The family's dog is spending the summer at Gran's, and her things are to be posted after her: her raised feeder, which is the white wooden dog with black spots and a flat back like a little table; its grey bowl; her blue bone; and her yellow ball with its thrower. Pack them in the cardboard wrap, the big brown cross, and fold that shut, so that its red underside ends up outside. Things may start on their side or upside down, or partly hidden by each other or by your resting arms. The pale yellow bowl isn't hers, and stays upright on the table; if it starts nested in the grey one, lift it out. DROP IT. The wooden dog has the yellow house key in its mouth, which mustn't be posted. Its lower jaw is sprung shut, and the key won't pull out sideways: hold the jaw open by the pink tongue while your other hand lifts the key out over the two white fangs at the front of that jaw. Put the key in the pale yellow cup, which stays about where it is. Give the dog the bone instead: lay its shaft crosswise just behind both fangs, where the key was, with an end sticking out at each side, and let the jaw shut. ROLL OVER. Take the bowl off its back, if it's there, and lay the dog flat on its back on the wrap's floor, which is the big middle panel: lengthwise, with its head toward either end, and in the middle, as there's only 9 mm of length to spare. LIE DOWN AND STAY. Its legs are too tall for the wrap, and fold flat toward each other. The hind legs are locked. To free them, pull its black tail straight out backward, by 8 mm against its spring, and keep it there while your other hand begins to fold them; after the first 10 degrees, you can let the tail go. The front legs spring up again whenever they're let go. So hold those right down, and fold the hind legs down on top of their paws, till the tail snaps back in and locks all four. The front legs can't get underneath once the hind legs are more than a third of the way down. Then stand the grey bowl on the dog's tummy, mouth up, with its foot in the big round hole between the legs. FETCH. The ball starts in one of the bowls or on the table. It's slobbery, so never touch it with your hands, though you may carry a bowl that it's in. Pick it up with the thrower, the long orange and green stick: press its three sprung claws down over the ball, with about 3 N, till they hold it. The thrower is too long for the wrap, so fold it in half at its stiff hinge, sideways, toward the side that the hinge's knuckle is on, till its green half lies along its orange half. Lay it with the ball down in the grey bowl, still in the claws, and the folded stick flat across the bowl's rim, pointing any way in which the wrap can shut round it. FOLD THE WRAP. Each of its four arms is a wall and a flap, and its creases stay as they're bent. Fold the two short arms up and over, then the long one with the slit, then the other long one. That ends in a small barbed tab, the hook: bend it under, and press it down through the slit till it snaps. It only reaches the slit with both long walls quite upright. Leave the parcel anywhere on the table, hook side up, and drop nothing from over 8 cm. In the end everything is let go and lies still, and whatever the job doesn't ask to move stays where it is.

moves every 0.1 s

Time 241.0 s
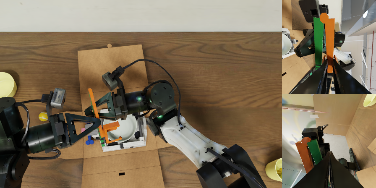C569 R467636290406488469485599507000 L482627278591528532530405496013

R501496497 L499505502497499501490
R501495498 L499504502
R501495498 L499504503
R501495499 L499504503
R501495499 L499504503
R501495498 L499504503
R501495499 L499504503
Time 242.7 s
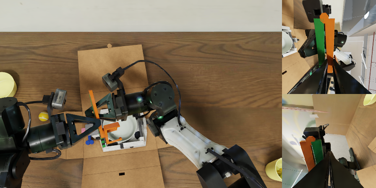C569 R467637289406488468485599506000 L482629278591529531531405499013

R500495500 L500499502
R500495500 L500499502
R508500512500504500500 L486498499499498501490
R516505524499507499500 L471498495498497502490
R523510534499509499500 L462497494501498503490
R521510532499509499500 L470495500509500504490
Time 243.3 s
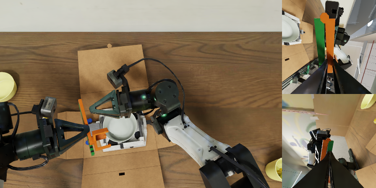C569 R471637293405488473486599507000 L474631275589535529530407519013

R521516535505511498500 L474498509514499509490
R520522536510512496500 L474500511511496512490
R516520530512510497500 L478501509505495510490
R521518534519511497500 L474508511499493512490
R523520536522512496500 L470512512495491513490
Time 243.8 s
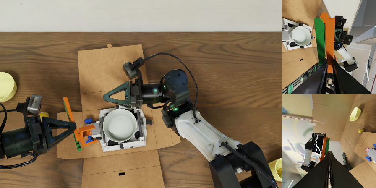C569 R478643303401495484492599514000 L465636278582546534541411520013

R518516530520510497500 L475508510496492510490
R521514530524509496500 L474511510494491511490
R524518531524509494500 L471513510492490512490
R521514527521507495500 L475509509493491509490
R525514527524507494500 L473511510491489510490
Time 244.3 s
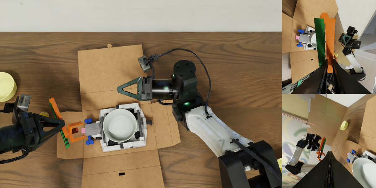C569 R485649311400503494501595532000 L456643282571560536551420533013

R528517527525507492500 L470512511490488511490
R524513523522506494500 L475508509492489509490
R527514523524505492500 L472511510490488510490
R530518522524505490500 L468513512489487511490
R525514519522503492500 L472509511492489509490
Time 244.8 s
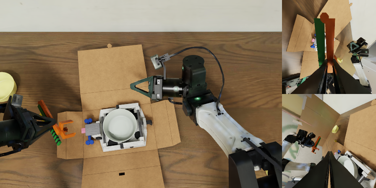C569 R496656317401516504516585550000 L446652285557576532556436552013

R530514518524502491500 L470512510491488510490
R533517515524501489500 L467512512491487512490
R528514513521500491500 L472508512493488510490
R532513512524499490500 L469511512492487511490
R535515509524498488500 L465513513490486513490
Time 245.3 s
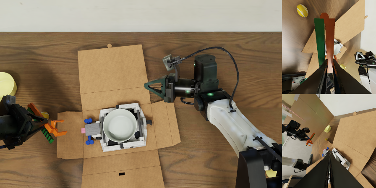C569 R506662319404527510527571564000 L437660288543586526557452567013

R529512508521498490500 L470509512493488511490
R532512507523497489500 L468512512492487512490
R535514503523495488500 L465512513491486513490
R530510504520495490500 L470509512493487511490
R532509502522493490500 L468511511492487512490
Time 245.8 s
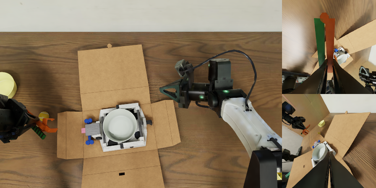C569 R518668318409539514535553577000 L426668291528595516553470579013

R534510495522491489500 L465512513491486514490
R529509496520492491500 L470509512493488512490
R531506495522490491500 L469512511492487513490
R533506488521488490500 L466512513491486514490
R528504491519489492500 L471509512493488512490
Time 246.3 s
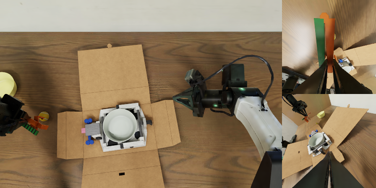C569 R530671312414549512533536587000 L415676295514599505546489588013

R528502492522488493500 L471511510492487512490
R525500489520487494500 L471509509492488512490
R525500487519487495500 L471508511492488513490
R518499495516490497500 L479505507495491510490
R515498496514491499500 L487500505498493507490
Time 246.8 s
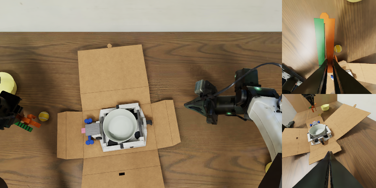C569 R537672306417554510524518596000 L406682297503600495537504593013

R513498495511492500500 L493495504501495504490
R514498494509493500500 L495494505502497503490
R512497496509494500500 L496495505502497502490
R511497498508495501500 L496495505502498502490
R510497498507496501500 L496495505502498502490
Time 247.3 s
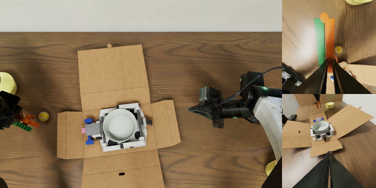C569 R541671301418556508515508599000 L405682297501600494535505593013

R510498498506496501500 L496495505502498502490
R510498498505496501500 L496495505502498502490
R509498499504497502500 L496495505502498502490
R507498502503498502500 L497496504501498502490
R505499503502499503500 L498498502
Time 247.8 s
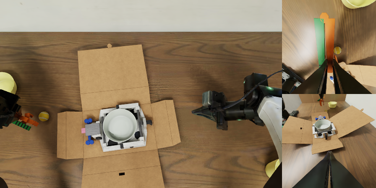C569 R543671299418557507510502599000 L405681298500600496534504594013

R504499504501500503500 L499499501
R504500504500501503500
R504500503499501504500
R504500503499501504500
R504500503499501504500
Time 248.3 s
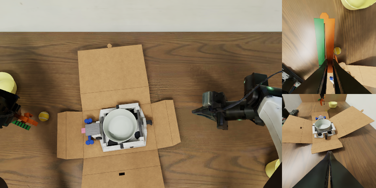C569 R543671299418557507509501600000 L404681298499600496533504594013

R504500504499501504500
R504500503498502504500
R503500503498502504500
R503500503498502504500
R503500503498502504500
R503500503498502504500
R503500502498502504500
R503500502497502504500
R503500502497502504500
R503500502497502504500
R503500503498502504500
R503500503498502504500
R503501502497502504500
R503500502497502504500
R503500502497502504500 L503504509
R503501503497502504500 L506508516
R503501503498502504500 L506508514501499499490
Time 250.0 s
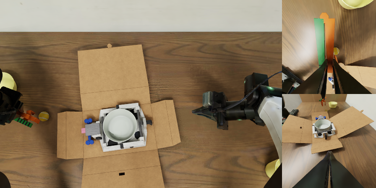C569 R543670299419558507509500600000 L406682301499600495534505594013

R503501503498502504500 L505508512
R503500502497502504500 L503505512
R503500502497502504500 L503506514
R503501502497502504500 L504506514
R503501503498502504500 L503504511
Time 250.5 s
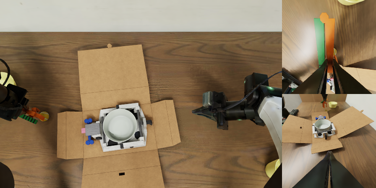C569 R543670299419558507509500600000 L407685304500600494534506594013

R503501503497502504500 L501504509
R503500502497502504500 L500506507
R503501502497502504500 L500508506
R503501503498502504500 L501509504
R503501503497502504500 L502508502
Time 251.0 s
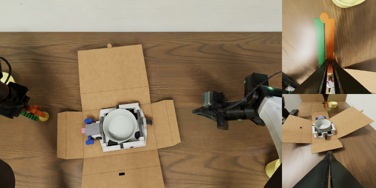C569 R543670299419558507509500600000 L407686307499600496533504594013

R503501502497502504500 L502508500
R503501502497502504500 L502507499
R503501502497502504500 L502506499
R503501502497502504500 L502506499
R503501502497502504500 L502506499
R503500502497502504500 L502506499
R502500503498501504500 L502506499
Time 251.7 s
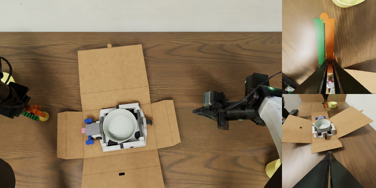C569 R544670299419558508510500600000 L407687307499600496533504594013

R502501503498501504500 L502506499
R502501503498501504500 L503506497
R502501503498501504500 L503505497
R502501503498501504500 L502502498
R501501503498501504500 L502501499
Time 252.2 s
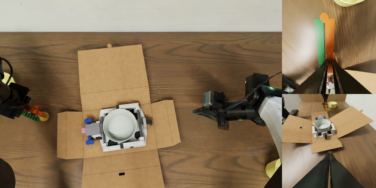C569 R544670299419557508510500600000 L407688307499600496533504594013

R501501503498501504500 L502502499
R501501503498501504500 L502501499
R501501503498501504500 L502501499
R501501503498501504500 L502501499
R501501503498501503500 L502501499
R500503502498500503500 L502501499
R500503501
R500503501
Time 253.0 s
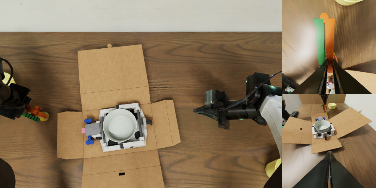C569 R544669300418556508510502599000 L407688306499600495533505594013

R500503501
R500504501
R500504501
R500504501
R500504501 L500506501
R500504500 L500513501
R500504500 L501511499
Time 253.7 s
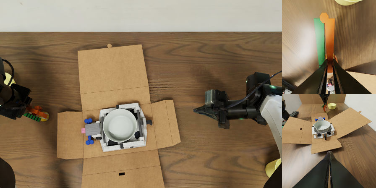C569 R544669300417556508510501599000 L407690307499600497533504594013

R500504500 L501512498
R500504500 L501512499
R500504500 L501511499
R500503500 L501510499
L501510500
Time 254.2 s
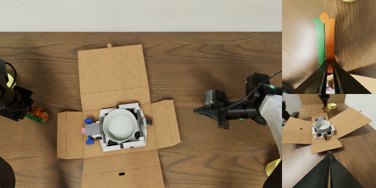C569 R544670300417555507510502599000 L407693307499600497533503594013

L501511500
L501513499
L501515498
L501515497497500499490
L501513496497500499490
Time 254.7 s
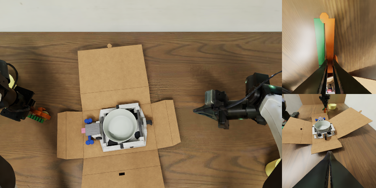C569 R544670300417555507510502599000 L408696307500600498533502594013

L501509497
L500506498
L500504499
L500504499
L499504499
L499504499
L499504499
L499504499
L499504499
L500503499
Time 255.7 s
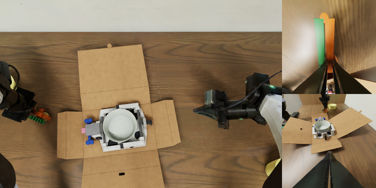C569 R544670300417555507510502599000 L408698307500600496533504594013

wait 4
L499488501503500501490
L499476503506500502490
L498466505509501503490
L497455506512500505490
L498460505510500504490
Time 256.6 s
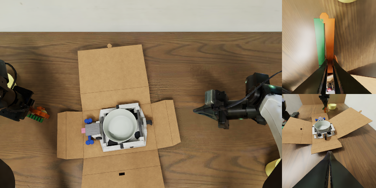C569 R544670300417555507510502599000 L407692308498600501533499595013

L498471503507500503490
L499483501504500501490
L500486501503500501490
L499486501503500501490
L499486501503500501490
L499486501503500501490
L499486501503500501490
L499486501503500501490
L499486501503500501490
L499487502504500502490
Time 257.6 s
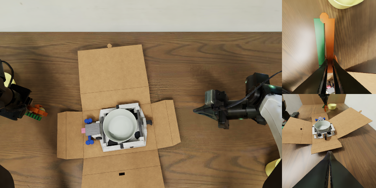C569 R544670300417555507510502599000 L407689309497600504533497594013

L499488502503501502490
L499492500
L500497500
L500498501
L500498501
L500498501
L500498501
L500498500
L500498501
L500498500
L500498500
L500498500
L514479498500501500490
L528461495499501499490
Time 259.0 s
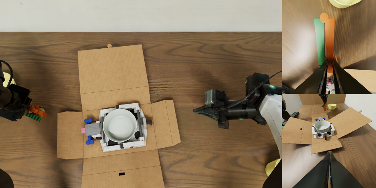C569 R544670300417555507510502599000 L410686306498600502534499594013

L543450498501501500490
L549447504504500501490
L547462501503499501490
L542476500502498501490
L537485498500497501490
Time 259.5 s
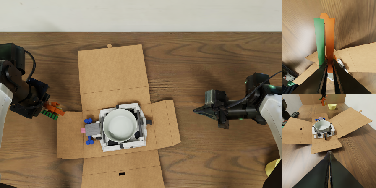C569 R544670300417555507510502599000 L431670304500600502538499592013

L524489499500496501490
L524490500501496501490
L529490499502497501490
L535489497501497501490
L528492497501497501490
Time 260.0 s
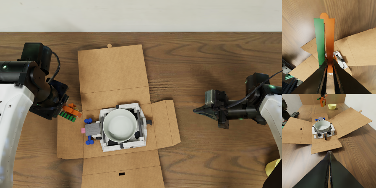C569 R544670300417555507510502599000 L446668302501600500539500592013

L526496498501497501490
L530499498500497501490
L535500496500497501490
L528501497500497501490
L526504496499497501490
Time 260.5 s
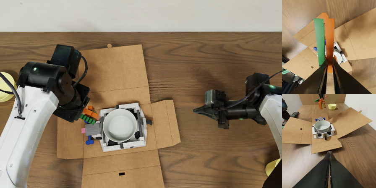C569 R544670300417555507510502599000 L460668300501600500540500592013

L529508496499497501490
L535512495498497501490
L527513495498497502490
L523521497497497502490
L524530498496497502490
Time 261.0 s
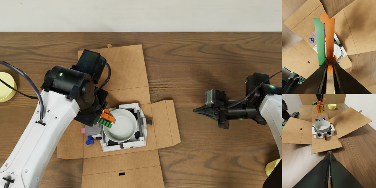C569 R544670300417555507510502599000 L473669298503600500540499592013

L528537497495498502490
L520533496494498502490
L509540497494497502490
L502543500496497502490
L499540498496498502490
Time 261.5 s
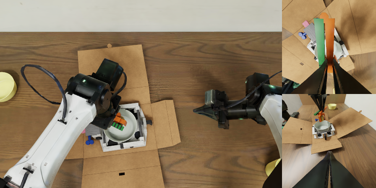C569 R544670300417555507510502599000 L480679298503600500539499592013

L498538496495499502490
L498534498496499502490
L499532498496499502490
L498530497495499502490
L498528497496499502490
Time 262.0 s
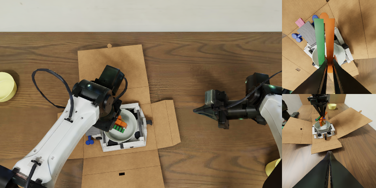C569 R544670300417555507510502599000 L480687298503600499539500592013

L498526497496499502490
L498522497496499502490
L498522497496499502490
L498523498496499502490
L498525497496499502490
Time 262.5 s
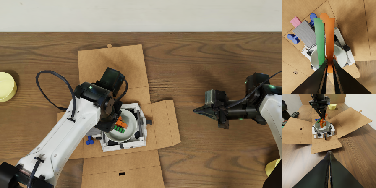C569 R544670300417555507510502599000 L480690298503600499539500592013

L498525497496499502490
L497521496496499502490
L497518497496499502490
L498516497496499502490
L498516497496499502490
L498516497496499502490
L498515497496499502490
